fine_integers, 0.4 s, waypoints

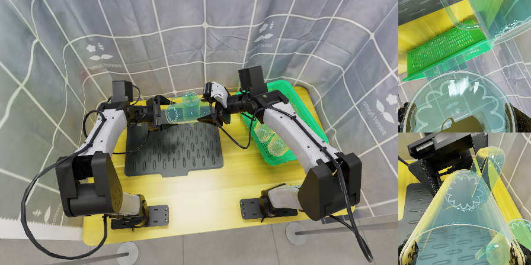R 294 -10 244, 20 86 -47, 98 -18 8, 74. L 315 88 193, 23 -86 -45, 91 2 42, 71. Camera -93 28 839, 45 -3 -89, -7 -100 0
29389,-993,24402,-17059,-14975,-11098,7389,31497,8763,19301,16268,12937,-5159,7123

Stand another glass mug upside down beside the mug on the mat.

29225,-1176,24669,-16994,-15016,-11098,9362,31497,8809,19176,16290,12990,-5132,6014
